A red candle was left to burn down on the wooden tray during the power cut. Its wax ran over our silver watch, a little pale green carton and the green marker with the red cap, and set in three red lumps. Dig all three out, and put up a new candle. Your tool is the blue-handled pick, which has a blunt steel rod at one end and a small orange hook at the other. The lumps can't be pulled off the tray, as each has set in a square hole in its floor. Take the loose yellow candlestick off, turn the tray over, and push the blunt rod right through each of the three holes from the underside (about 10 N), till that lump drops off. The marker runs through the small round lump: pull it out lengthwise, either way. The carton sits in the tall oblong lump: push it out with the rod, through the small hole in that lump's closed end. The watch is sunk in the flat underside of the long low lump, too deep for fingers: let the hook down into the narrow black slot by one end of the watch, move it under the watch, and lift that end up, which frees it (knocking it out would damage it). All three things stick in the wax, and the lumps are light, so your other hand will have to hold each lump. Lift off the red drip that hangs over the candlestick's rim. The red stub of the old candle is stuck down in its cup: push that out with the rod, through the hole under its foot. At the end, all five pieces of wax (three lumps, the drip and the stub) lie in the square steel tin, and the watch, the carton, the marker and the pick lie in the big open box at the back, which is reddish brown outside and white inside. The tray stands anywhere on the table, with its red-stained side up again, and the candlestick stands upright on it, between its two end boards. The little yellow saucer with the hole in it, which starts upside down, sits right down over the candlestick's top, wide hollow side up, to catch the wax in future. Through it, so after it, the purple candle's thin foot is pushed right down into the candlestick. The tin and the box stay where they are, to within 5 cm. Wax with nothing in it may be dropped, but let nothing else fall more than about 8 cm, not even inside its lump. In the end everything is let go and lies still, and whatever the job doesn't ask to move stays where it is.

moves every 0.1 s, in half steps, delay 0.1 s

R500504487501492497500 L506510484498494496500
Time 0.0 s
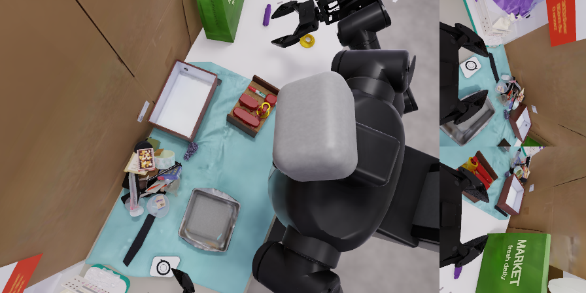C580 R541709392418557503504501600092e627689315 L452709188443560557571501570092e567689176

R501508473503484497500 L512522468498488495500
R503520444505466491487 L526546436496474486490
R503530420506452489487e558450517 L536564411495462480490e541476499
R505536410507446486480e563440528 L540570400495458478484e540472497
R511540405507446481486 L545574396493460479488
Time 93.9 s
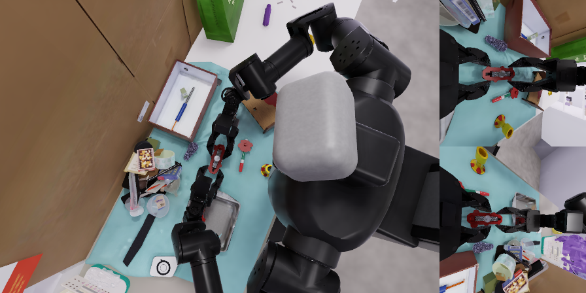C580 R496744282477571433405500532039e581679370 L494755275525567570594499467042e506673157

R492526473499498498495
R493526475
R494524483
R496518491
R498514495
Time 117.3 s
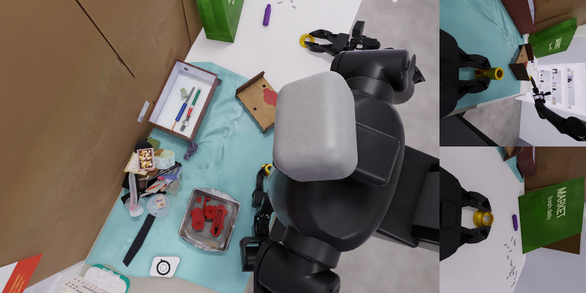C580 R596761420419536546550500587041e630685331 L549759276522539589597501475020e539678152

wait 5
R497488499 L498490501
R496476500 L495480502
R489452496504500498490 L487460506
R484436494506498495490 L480448509
R451424485529486478490 L467450524505502498490
R423420480549478462490 L457458535509504496490
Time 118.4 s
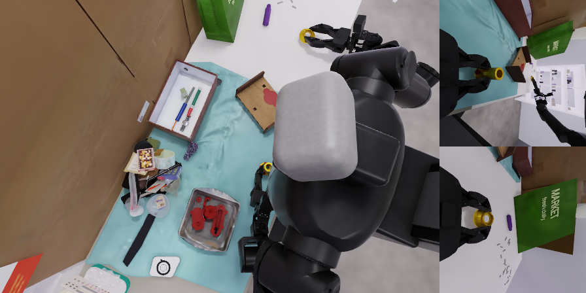C580 R592751421420537548549493587041e639677324 L546752277522539589597500476020e537676151

R399418471560474457490 L440468547512502497490
R395420471566472452490 L433470555513502499490
R394420465569468458490 L433476555513502499490
R396418460570466466490 L430476554512502497490e497542541
R407428446570464475490e514472492 L435472554512502497490e498540543
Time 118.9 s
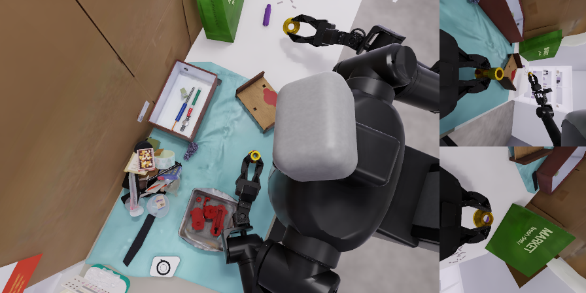C580 R566732414424540551512431572041e649665316 L532745289527530591596497473020e533682156

R411428435571458483490e513474500 L435468556512500497490
R419440414569450493490 L445464554512500497490
R424440405568446500490 L450458554512500497490
R431446402566444505490 L461450553510502498490
R429440398568440509490 L465444553510502498490
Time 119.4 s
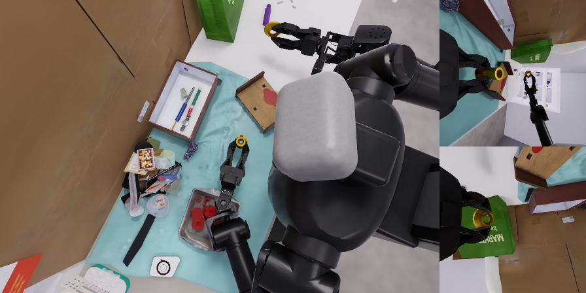C580 R545716394408517534486402513041e650662317 L519737302528521594596496472020e530691166

R434444398569440511490e498498543 L474434554512502497490
R432442395569438511490e496496548 L478430554510502498490
R433452388568442513490 L480428553511502499490
R437454390567448522490 L483424554511502499490e497522541
R442464392563454526490 L486436546508502499490e499520540
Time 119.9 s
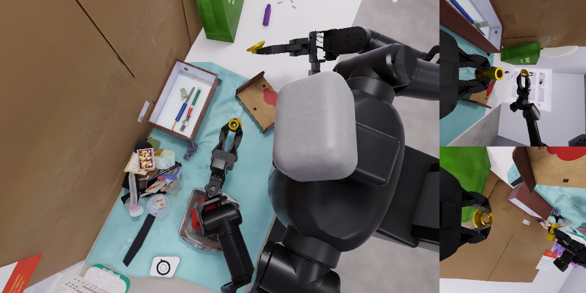C580 R528703367401501486507415447041e648664325 L514723314530514594595495470020e526695174

R448472396560458530490 L485440540510502498490
R452478394558462535490 L488460527506502499490
R452482394555464539490 L493472519
R454484394554464541490e458546524 L498482510
R455488397556464540490e453544532 L500488504
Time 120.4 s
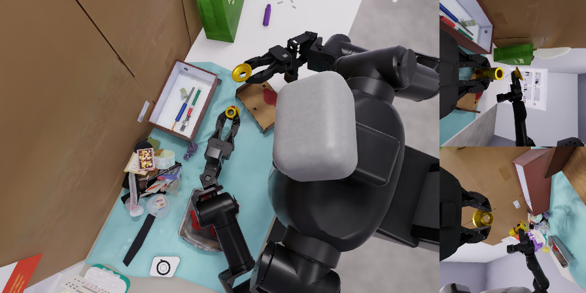C580 R516697340414492449550464421041e641675329 L511714321531510595595495469020e525698181

R462494407547468531490 L501492502
R468490425539474528490 L501494502
R479492450526484519490 L501494502
R486494469514490511490 L501494502
R493498484507494506490 L501494502
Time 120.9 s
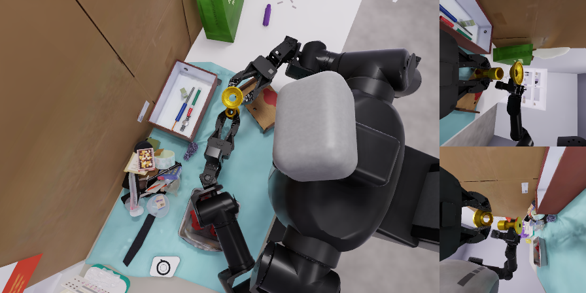C580 R508695322429494429570506429041e631683334 L511713322531510595595495469020e525698181

R498498495 L501494502
L501494502
L503496501
hold
hold
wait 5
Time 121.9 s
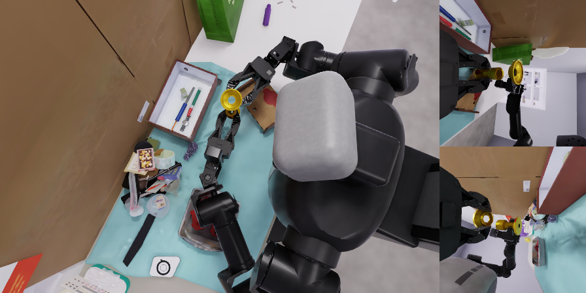C580 R507695321431495428572509431041e630684334 L511713322531509594595495469020e525698181

R499504494
R499508487
R496512476
R495516469
R495518469
R496520471496500502490
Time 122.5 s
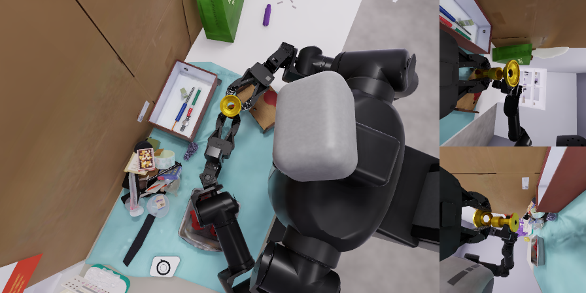C580 R507698316431495428572509431041e630685332 L511713322531509594595495469020e525698181

R497518484
R500516496
R501514502
R501514502
R502514504
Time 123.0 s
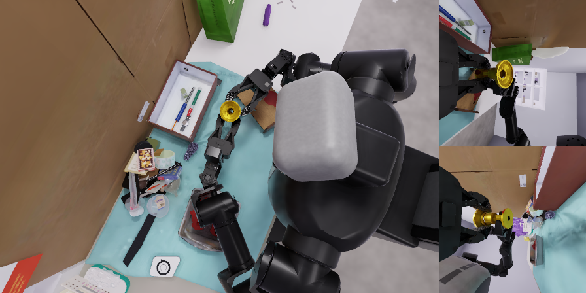C580 R507702314431494428572509431041e629686330 L511713322531509594595495469020e525698181

R502516504
R500508500
R499500498
hold
R499498498
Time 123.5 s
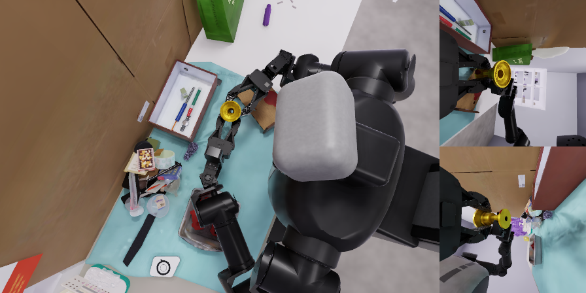C580 R507704314431494428572509431041e628687330 L511713322531509594595495469020e525698181

hold
hold
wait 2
R500502500500500500517
R500500500500500500517
R500500500500500500515
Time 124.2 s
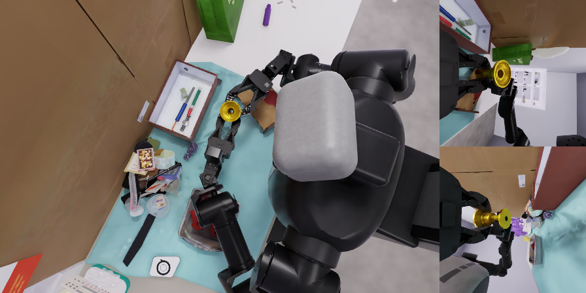C580 R507703314431494428572509431046e628687330 L511713322531509594595495469020e525698181

R500502500500500500507
R500502500
R500502500
R500502500
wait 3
R516500517
R534502535
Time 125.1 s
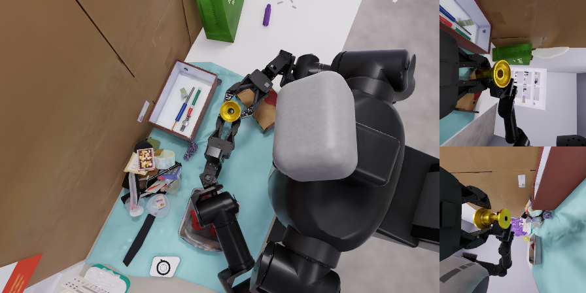C580 R507703314431493428572509431057e629686330 L511713322531509594595495469020e525698181

R545508554498502496500
R550508561497504493500
R549502588483518468500e558430535
R546498611470528448500e575396545
R550494615465532437500
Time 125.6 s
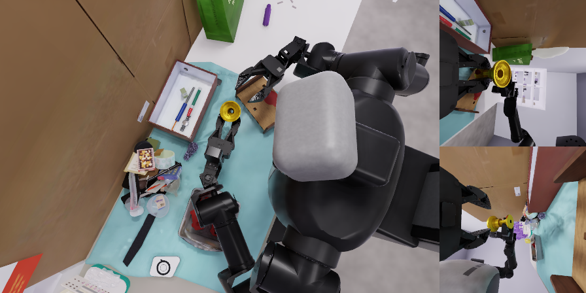C580 R517704329426495433568497426057e635679334 L511713322531509594595495469020e525698181

R548492619460536431500
R548490619460536431500
R544490621462536432500
R541500620463536433500e500402564
R538508621464538435500e483416574
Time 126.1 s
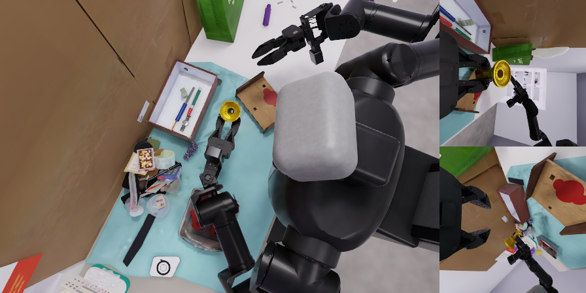C580 R529703363413528459513432428057e647650346 L511713322531509594595495469020e525698181

R538530621466542434500 L512508508498504501490
R531540622467542438500 L525518517495508504490
R530554618467544438500 L541530527492512506490
R529562616469546437500 L551534534490514507490
R531568611467546438500 L554536537488514508490
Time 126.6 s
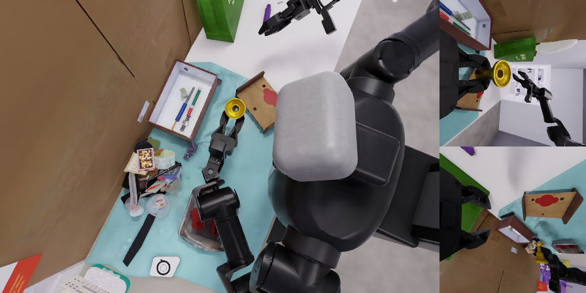C580 R536711390426562474451424458057e639635365 L515716325535513593593497465020e524699184

R533572610467546438500 L556534536488516508490
R533574606480544441500 L556534536488516508490
R533576601490542443500 L554536537489516509490
R530576590505536449500 L553536533490516507490
R529576583520528451500 L550538532490514507490
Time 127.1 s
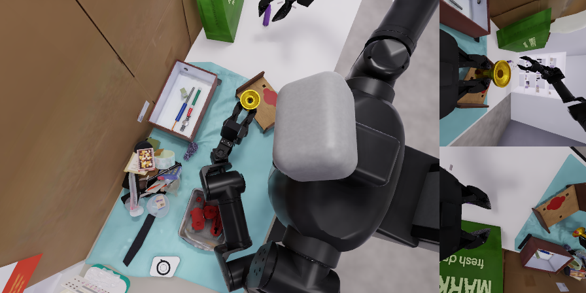C580 R545731422462592486407463506057e615631382 L530726334547527584588499452020e520702195

R524572566530520455494 L544542528490512507490
R516572559541514459494 L543542527492512506490
R513562538535508466494 L537544523492510506490
R512552525527506472500 L533546520494510505490
R507536516518504481500 L527540516495508502490
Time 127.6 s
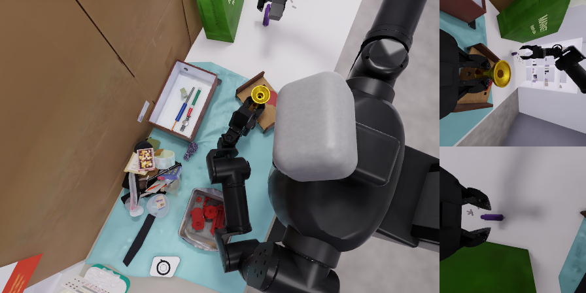C580 R551748442498598521402494518052e607633385 L540737341553536577582500443020e519703205

R503524503508500490500 L522534514495506502490
R503512501504500494500 L516522510497504503490
R502506495 L511514506499504503490e482496513
R499502494 L506508504e481496506
R500502496 L502506499
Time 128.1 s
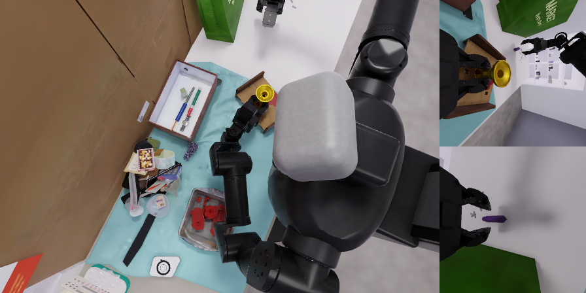C580 R552752444505596528402500519051e603635387 L544743344555539574580500440020e517702211

L501506497
L499504498
hold
L499504498
L499504498
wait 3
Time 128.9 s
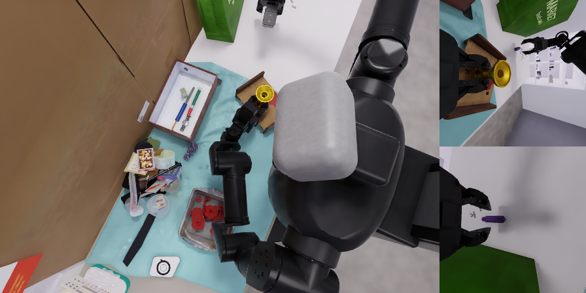C580 R552752443506596527402500519051e603635387 L544743344555539573580500440020e516702211

R501510502 L500504500
R502520504 L500506500
R504536509 L503510501
R506548513 L503514501
R508546512500500500495 L503516503e489496505
R508536512500500500495 L503516503e485496505
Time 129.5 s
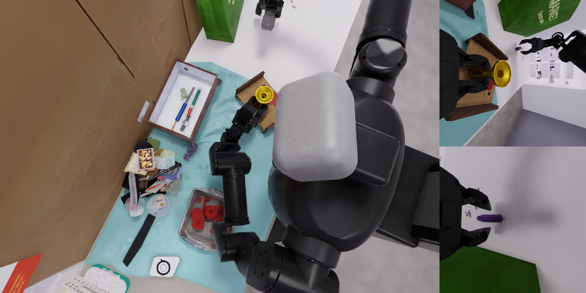C580 R552759445505596527402500519051e598637388 L544745343555539573580500440020e516702211

R506524508 L502516499
R503518507 L501516497
R502510504 L502508499
R501504502 L501504502
R501502502500500500460
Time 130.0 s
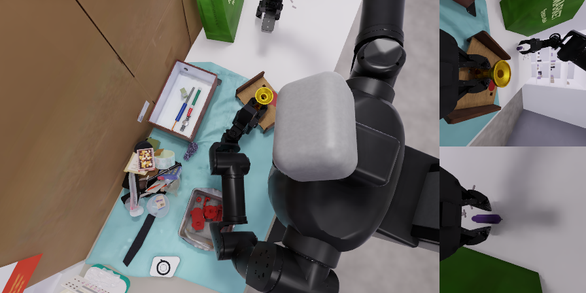C580 R553765446505596527402500518046e594640388 L544749344555539573580500440020e514702212

R501500502500500500460 Le490496502
R501500502500500500463 Le490496502
R499500503500502500474
R499500503500502500474
R500500500501500502474
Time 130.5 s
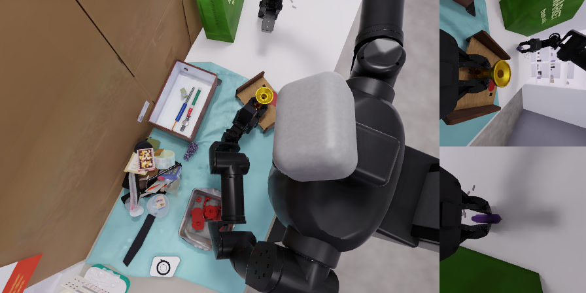C580 R553765446505596527402500519026e594640388 L544749344555539574580500440020e513701212

hold
hold
hold
hold
R501486502
R501472502
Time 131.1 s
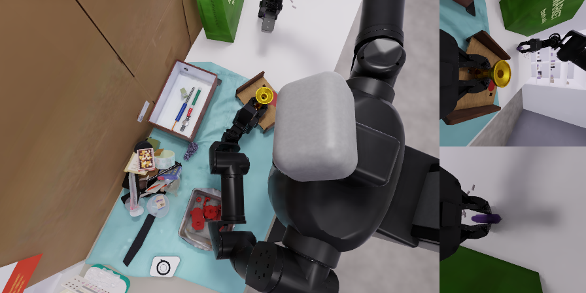C580 R553765446505596527402500519027e595640388 L544749344555539574580500440020e513701212

R496444500
R490424498
R488414473492506510490
R485414448485510516490
R485418419477514522490
